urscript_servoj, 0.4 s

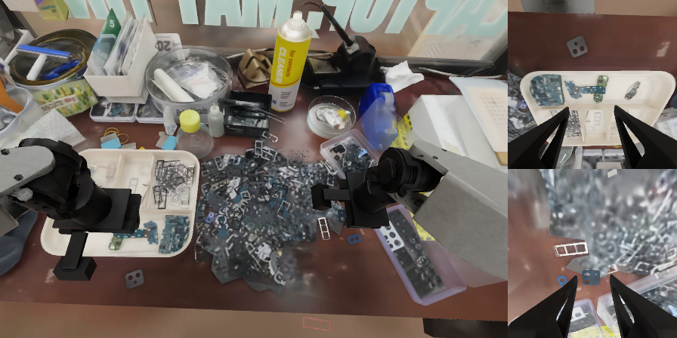R joints -30 -51 57 96 19 -37 67, 500 -238 24, 3 10 -100, 100 -2 2, 51. L joints 55 56 -87 -105 -43 -38 64, 474 214 76, 0 -1 -100, 6 100 -1, 70. Camera 323 -8 586, 45 -6 -89, -4 -100 5
servoj([-0.5190, -0.8849, 0.9996, 1.6720, 0.3322, -0.6413, 1.1644]) # right
rq_move(109) # right
servoj([0.9653, 0.9784, -1.5128, -1.8265, -0.7445, -0.6585, 1.1246]) # left
rq_move(56) # left

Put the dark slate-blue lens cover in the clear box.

servoj([-0.5089, -0.8827, 0.9964, 1.6677, 0.3291, -0.6385, 1.1583]) # right
rq_move(107) # right
servoj([0.9653, 0.9793, -1.5132, -1.8273, -0.7432, -0.6571, 1.1253]) # left
rq_move(52) # left
